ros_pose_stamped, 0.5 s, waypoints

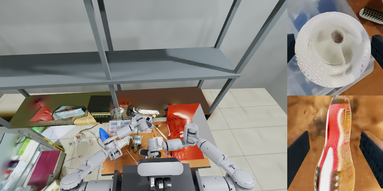R 300 21 27, 31 11 -94, -11 -98 -15, 53. L 550 6 68, 33 -23 -92, -59 -81 0, 76. Camera -64 56 1224, 65 -1 -76, -3 -100 -1
right_pose: {position: {x: 0.3003, y: 0.0215, z: 0.0268}, orientation: {x: -0.983, y: 0.068, z: -0.155, w: 0.067}}
right_gripper: {position: 0.0527}
left_pose: {position: {x: 0.5505, y: 0.0057, z: 0.0676}, orientation: {x: 0.931, y: -0.302, z: 0.196, w: 0.062}}
left_gripper: {position: 0.0762}

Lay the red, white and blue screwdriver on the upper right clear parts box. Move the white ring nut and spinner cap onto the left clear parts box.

right_pose: {position: {x: 0.3000, y: 0.0208, z: 0.0240}, orientation: {x: -0.983, y: 0.075, z: -0.151, w: 0.066}}
right_gripper: {position: 0.0452}
left_pose: {position: {x: 0.5507, y: 0.0057, z: 0.0679}, orientation: {x: 0.933, y: -0.298, z: 0.192, w: 0.061}}
left_gripper: {position: 0.0686}
